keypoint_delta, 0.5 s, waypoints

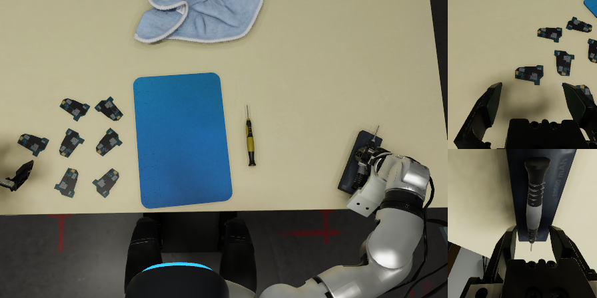R 399 816 134, 14 94 31, -91 0 42, 41. L -355 784 121, 25 66 71, 94 -1 -33, 81. Camera 855, 9 98 18, 100 -9 0

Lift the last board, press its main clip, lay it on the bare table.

R500438500517500492481500508 L501501501504500499495500500
